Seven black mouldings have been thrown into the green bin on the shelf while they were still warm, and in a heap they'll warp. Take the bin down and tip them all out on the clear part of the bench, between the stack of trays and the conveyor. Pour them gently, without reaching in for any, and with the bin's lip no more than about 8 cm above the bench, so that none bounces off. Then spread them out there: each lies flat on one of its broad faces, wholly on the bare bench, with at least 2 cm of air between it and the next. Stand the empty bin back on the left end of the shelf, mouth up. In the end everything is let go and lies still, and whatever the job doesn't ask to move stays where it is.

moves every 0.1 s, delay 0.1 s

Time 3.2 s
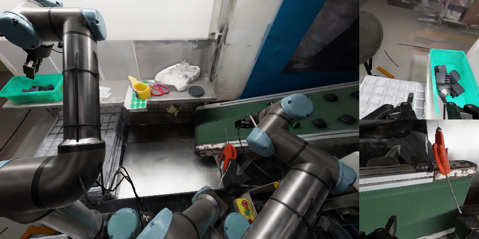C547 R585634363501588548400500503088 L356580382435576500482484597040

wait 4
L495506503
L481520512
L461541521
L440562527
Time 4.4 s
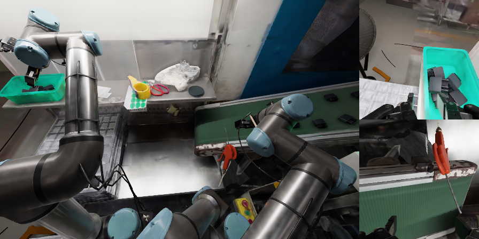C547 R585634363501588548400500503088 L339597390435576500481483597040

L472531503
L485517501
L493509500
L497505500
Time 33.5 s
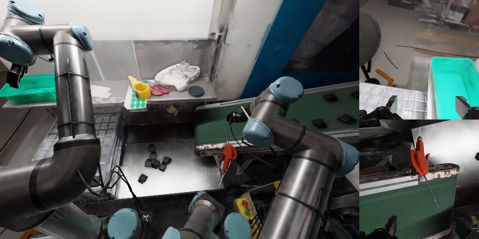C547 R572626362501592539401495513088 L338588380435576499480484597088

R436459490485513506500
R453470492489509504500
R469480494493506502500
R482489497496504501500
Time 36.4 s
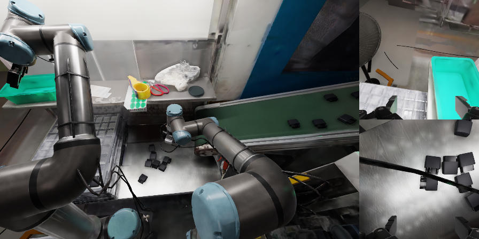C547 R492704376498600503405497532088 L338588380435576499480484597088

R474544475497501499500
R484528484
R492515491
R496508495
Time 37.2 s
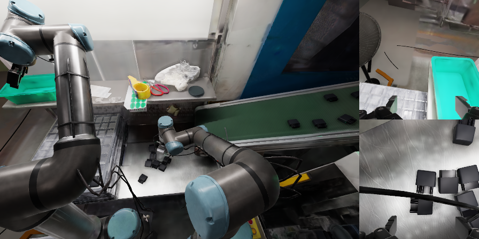C547 R486715370499600500405499533088 L338588380435576499480484597088

hold
hold
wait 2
R500505500500500498486
R499511500500500497486
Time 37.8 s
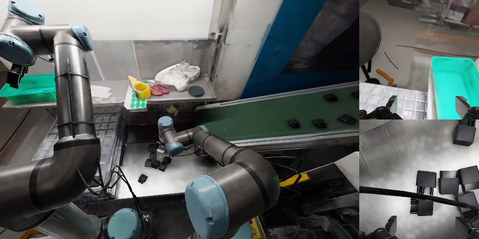C547 R486716370498600500405499532088 L338588380435576499480484597088

R499516499499501496486
R498520498499501495490
R498522498499501495492
R498523498499501495500
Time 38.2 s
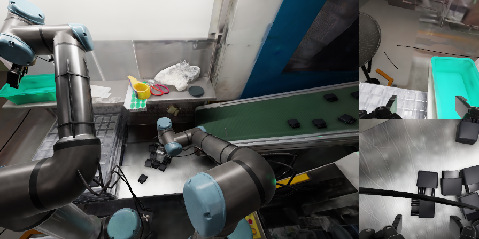C547 R486719370501600499406502533074 L338588380435576499480484597088

R499523498499501496500
R499524498499501496500
R499524498499501497500
R500524498499501497500
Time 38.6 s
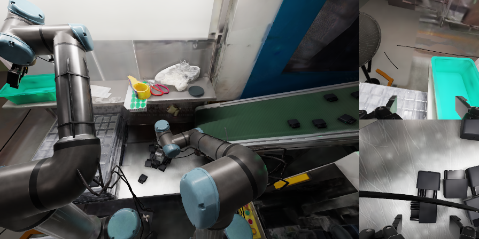C547 R485725369505600498406505534073 L338588380435576499480484597088

R500525498
R501525498
R501525498
R501525498
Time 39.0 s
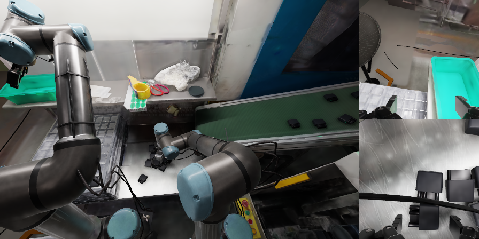C547 R485730369507600498406507534073 L338588380435576499480484597088

R501520499
R501516499
R501510499500500499460
R500506499500500500460
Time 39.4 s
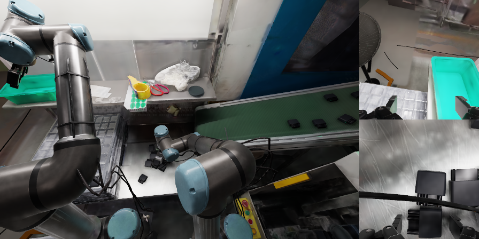C547 R486735369507600498406507534073 L338588380435576499480484597088

R500503499500500500460
R500502499
R500501499499500500460
R500501499499500500460
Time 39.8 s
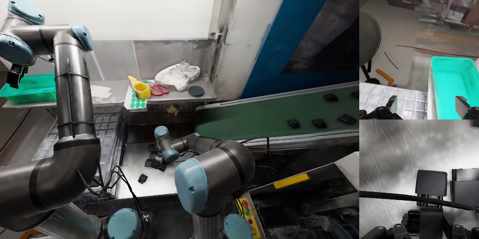C547 R486735369507600498406507534054 L338588380435576499480484597088

R500501499499500500460
R500500499499500500460
R503491505
R506482511
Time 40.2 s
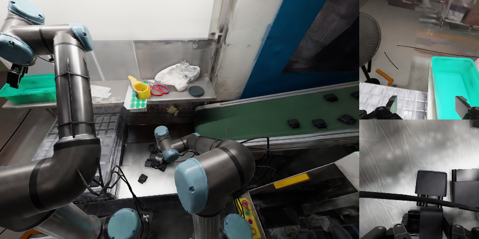C547 R486735369507600497406507534054 L338588380435576499480484597088

R512474522
R516468533
R514474528
R511481521
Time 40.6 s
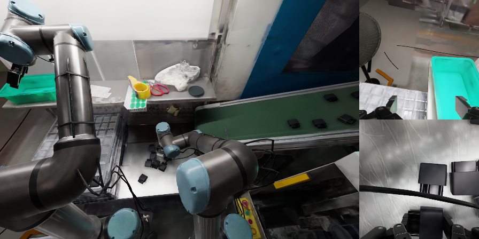C547 R488730373507600497406507534054 L338588380435576499480484597088

R507489513
R504494507
R502496504
R501498502
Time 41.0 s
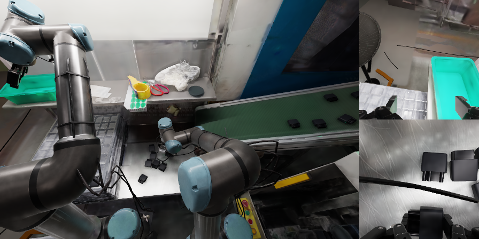C547 R490727377507600497406507534054 L338588380435576499480484597088

hold
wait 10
R500505500
R500510500
R500515500
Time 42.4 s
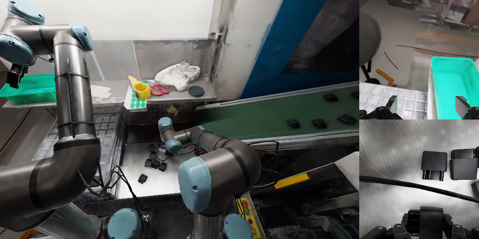C547 R491727377507600497406507534054 L338588380435576499480484597088

R500519500
R500521500
R500522500
R500518500
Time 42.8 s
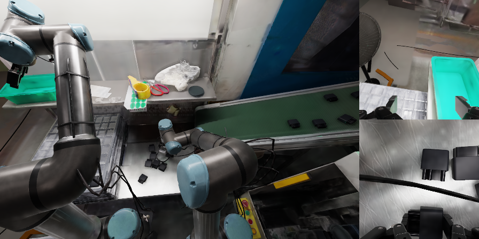C547 R491731377507600497406507534054 L338588380435576499480484597088

R500514500
R500509500500500500518
R500506500500500500518
R500503500500500500518
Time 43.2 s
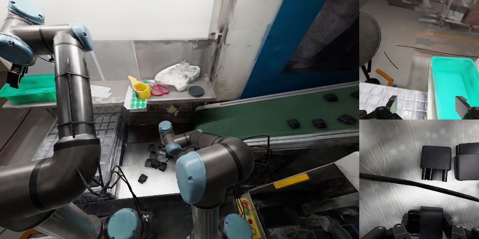C547 R491735377507600497406507534054 L338588380435576499480484597088

R500501500500500499518
R500500500500500499518
R500499500500500499505
R499487501
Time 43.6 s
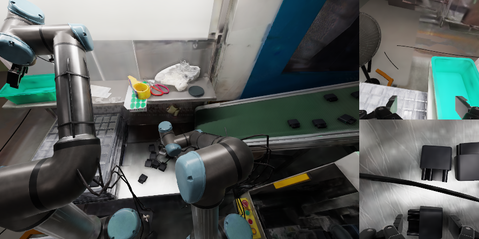C547 R490735377507600497406508534072 L338588380435576499480484597088

R498476501
R497465501500500500492
R497457502500500501492
R498465502500500501492
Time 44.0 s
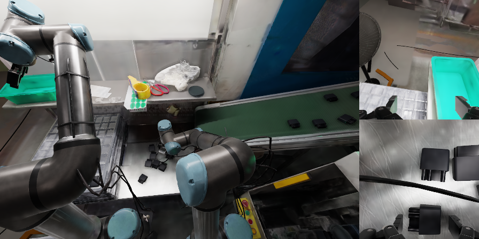C547 R490731377508600497406508534072 L338588380435576499480484597088

R498474501
R499484501
R499491501
R500495501
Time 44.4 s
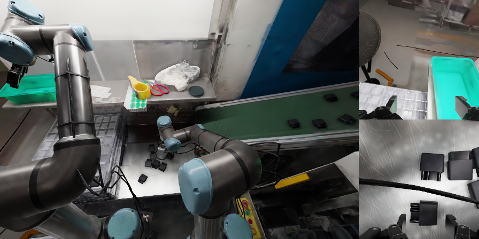C547 R490724377507600497406508534063 L338588380435576499480484597088

R500497501
R500498501
hold
hold
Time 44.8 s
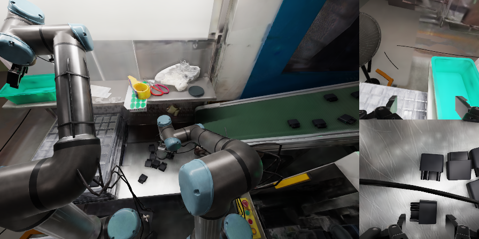C547 R490723377507600497406508534063 L338588380435576499480484597088

hold
R492502500503497500500
R470505499509489500500
R442508495516480501500
R418511488522471502500
R407510481524468503500
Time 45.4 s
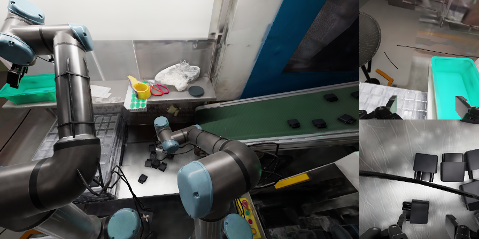C547 R483723378506600504404505527063 L338588380435576499480484597088

R417508479521472503500
R440505482515480502500
R463504487509488501500
R481503492505493500500
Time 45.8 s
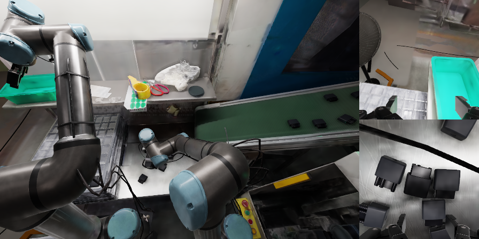C547 R464725375501597523400500505063 L338588380435576499480484597088

R491503495502497500500
R496502497
R498502498
R499502498
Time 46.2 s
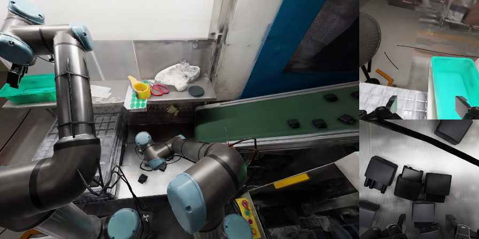C547 R460725373500597526400500501063 L338588380435576499480484597088

R500502499
hold
hold
hold
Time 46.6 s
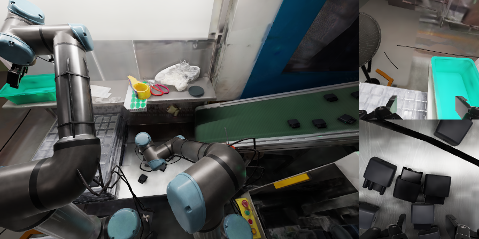C547 R460726373500597525400500501063 L338588380435576499480484597088

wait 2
R501504502
R501509503
R501514505
R501517505
R501518506
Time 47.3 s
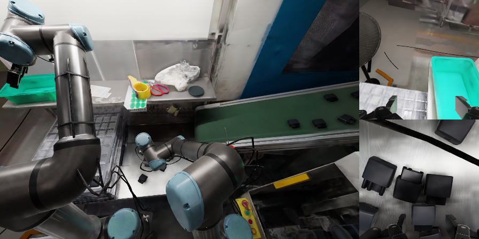C547 R460727374500597525400500501063 L338588380435576499480484597088

R501519506
R501519506
R501519506
R501516505
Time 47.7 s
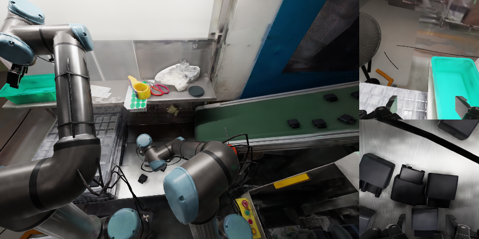C547 R461732375500597525400500501063 L338588380435576499480484597088

R500513504
R500508502500500500460
R500505501500500500460
R500502501500500500460
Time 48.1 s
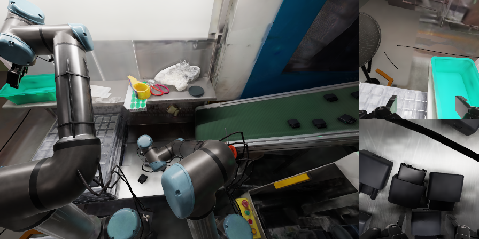C547 R461735376500597525400500501063 L338588380435576499480484597088

hold
R500500500501500500460
R500499500501499500460
R500499500500499500460
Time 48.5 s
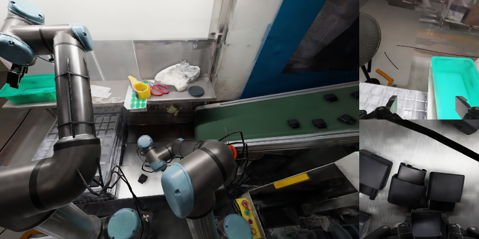C547 R461735376500597526400500501045 L338588380435576499480484597088

R500499500500499500460
R495490501500497500490
R490482502500495500490
R478475505500490500490
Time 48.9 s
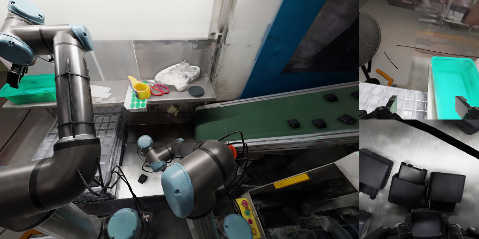C547 R461735376500597526400500500045 L338588380435576499480484597088

R467469508500484500490
R458467510500480500490
R452466511500477501490
R452467511500476501490
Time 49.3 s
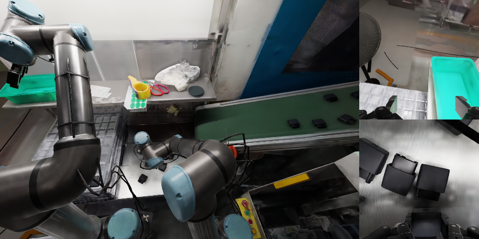C547 R454729378498597526401501489045 L338588380435576499480484597088

R454470511500477501490
R466478508500483500490
R477485505500489500490
R487491503500494500490
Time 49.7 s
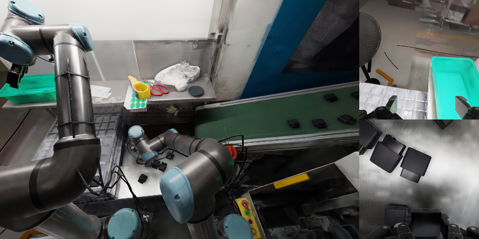C547 R443721381492597525405500469045 L338588380435576499480484597088

R493495501500497500490
R496498500
R497499500
hold
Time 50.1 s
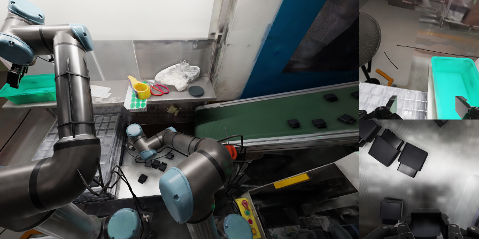C547 R442720381492597524406500467045 L338588380435576499480484597088

hold
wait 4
R499506500
R497511501
R495517501
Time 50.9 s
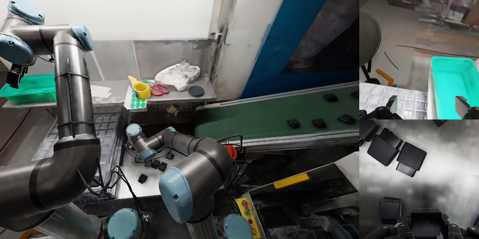C547 R441721381491597524406500467045 L338588380435576499480484597088

R494520502
R493522502
R492522503
R492523503
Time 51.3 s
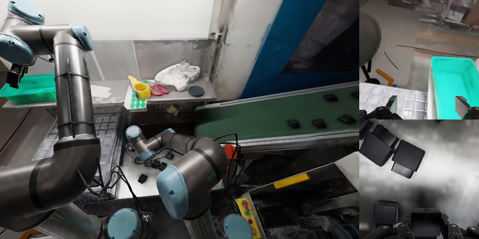C547 R440725382492597524406500467045 L338588380435576499480484597088

R492523502
R494523502
R495523502
R497518501
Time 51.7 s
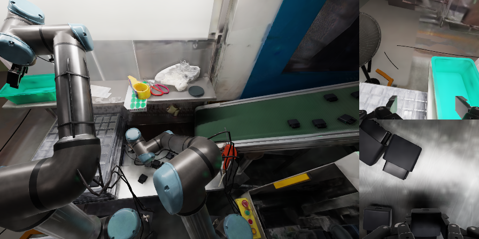C547 R438731382492597524406500467045 L338588380435576499480484597088

R498513501
R499509501
R500506500500500500517
R500504500500500500517
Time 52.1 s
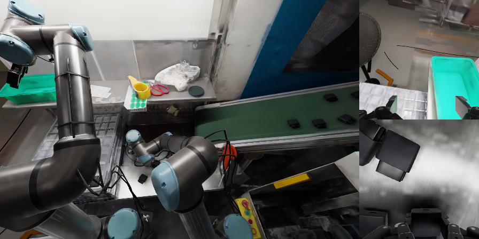C547 R437734382491597524406500467045 L338588380435576499480484597088

R500502500500500500517
R500501500500500500517
R501500500500500500517
R501498499
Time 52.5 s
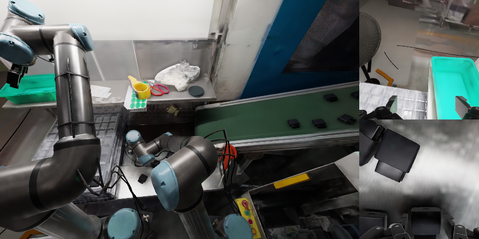C547 R437735382491597524406500467062 L338588380435576499480484597088

R502487497
R503476494
R503465492500500500512
R504458490500500500512
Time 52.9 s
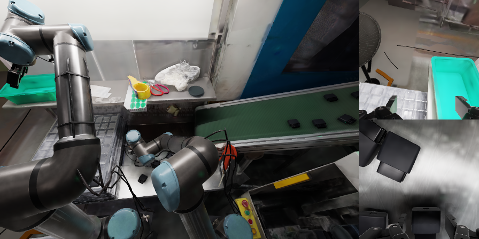C547 R438732382491597524406500467062 L338588380435576499480484597088

R503466492500499500512
R502476494500500500512
R501485496500500500506
R501492498
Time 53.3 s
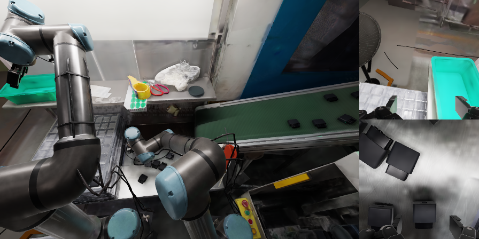C547 R438725380491597524406500467074 L338588380435576499480484597088

R500495499
R500497499
R500498500
hold
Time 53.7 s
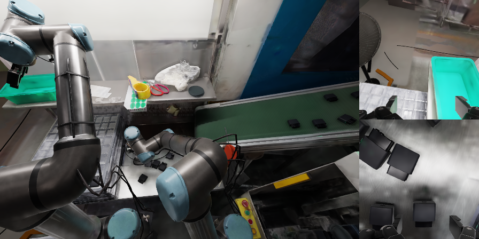C547 R438724379491597524406500467073 L338588380435576499480484597088

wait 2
R502500500500498499500
R506500498500495498500
R512501495499490497500
R519502491498485495500
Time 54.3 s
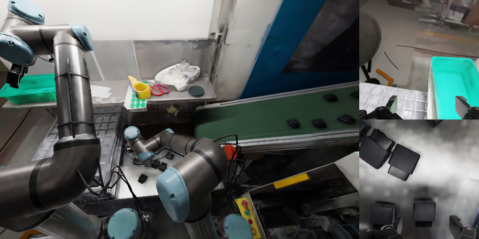C547 R439723379492597524407501464073 L338588380435576499480484597088

R527504488496479493500
R533504484495474491500
R539505481494469490500
R543505478493466490500
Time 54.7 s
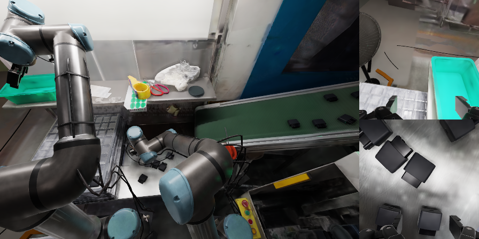C547 R444724376493598520413504451073 L338588380435576499480484597088

R545506475492463490500
R546506473491462491500
R545505472491462492500
R542505472491464493500
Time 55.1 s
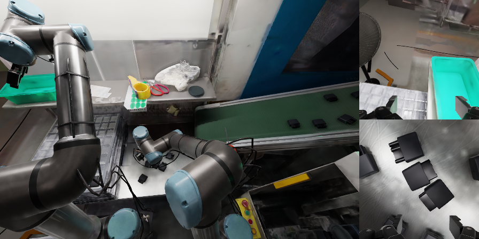C547 R456725370497599511435507424073 L338588380435576499480484597088

R539505473492466494500
R534504476492470495500
R528504480493476497500
R520503485495482498500
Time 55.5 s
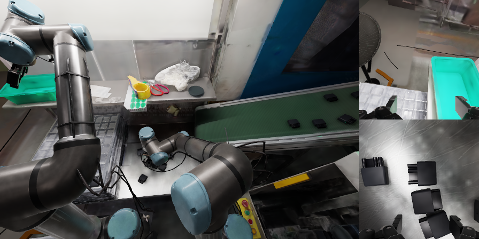C547 R464725364499600505456504410073 L338588380435576499480484597088

R513502490497489499500
R508502494498493499500
R504501497499497500500
R503501498
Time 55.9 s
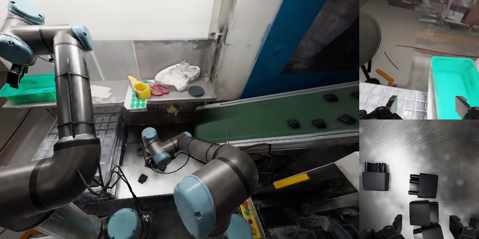C547 R467726361500600502467502406073 L338588380435576499480484597088

R502501499
hold
hold
hold
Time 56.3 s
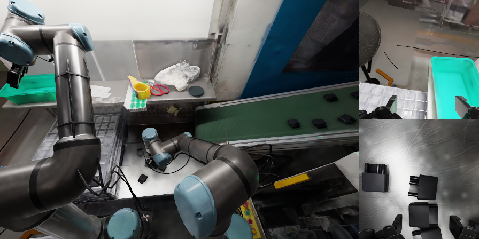C547 R468726361500600501468501405073 L338588380435576499480484597088

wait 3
R499505500500499499500
R499510501
R499515501500498499500
R499518501
R499520501500498500500
R499521500500497500500
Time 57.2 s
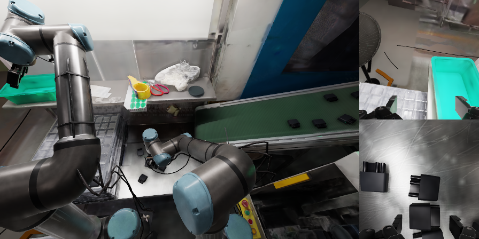C547 R468729361500600501469501405073 L338588380435576499480484597088

R499522500
R499522500
R499518500
R499514500
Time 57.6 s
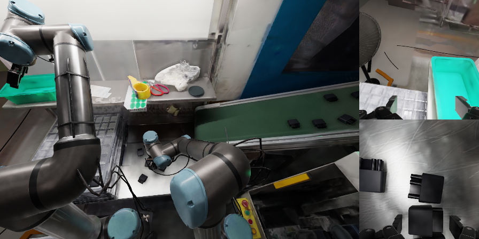C547 R468734361500600502470502405073 L338588380435576499480484597088

R499509500499499500460
R500506500499499500460
R500503499500499500460
hold
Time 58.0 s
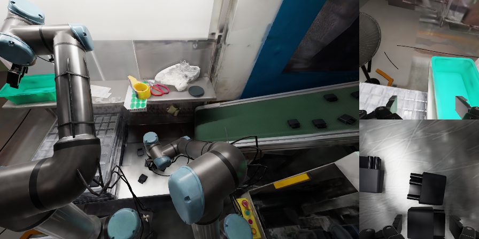C547 R467736361500600501471501404069 L338588380435576499480484597088

R500501500500500500460
R500501499500500500460
R500500499500500499460
R500500499500500499460
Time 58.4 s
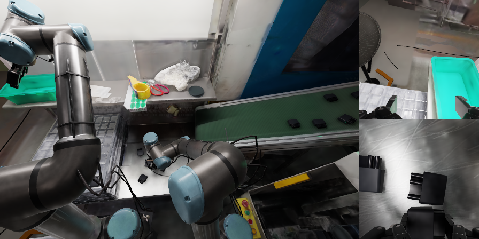C547 R467736362500600501471501404055 L338588380435576499480484597088

R501490498
R501480497
R503471486
R505464475
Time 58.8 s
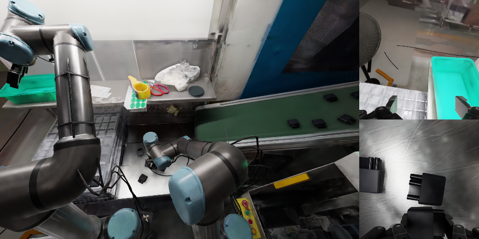C547 R468734361501600501471501404055 L338588380435576499480484597088

R507462463
R510462452
R511463448
R511465447
